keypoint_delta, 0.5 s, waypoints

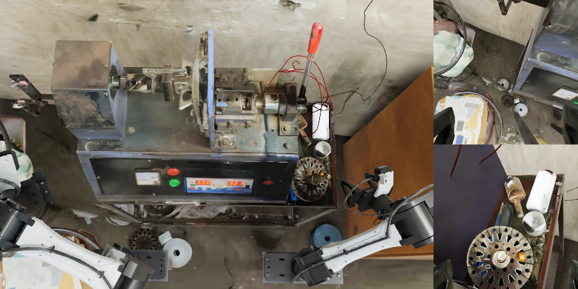R 413 1439 241, -47 51 72, 88 36 31, 90. L -421 1059 170, -17 83 53, 95 -2 32, 84. Camera 1342, 0 97 24, 100 0 0

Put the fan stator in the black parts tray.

done
